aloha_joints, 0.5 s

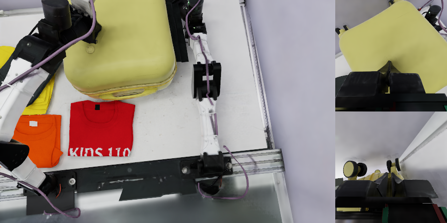R joints -1 173 147 14 -36 88, 717 -191 59, 80 58 -16, -18 -2 -98, 9. L joints -30 116 116 -32 0 0, 495 24 254, 74 -42 -53, -49 -87 0, 0. Camera 66 -159 885, 20 -2 -98, -10 -100 0
[-0.523, 2.028, 2.023, -0.556, 0.006, -0.004, 0.00, -0.026, 3.019, 2.563, 0.244, -0.637, 1.533, 0.10]

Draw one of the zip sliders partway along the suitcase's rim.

[-0.526, 2.027, 2.008, -0.551, -0.006, -0.008, 0.00, -0.021, 2.970, 2.565, 0.366, -0.639, 1.559, 0.09]
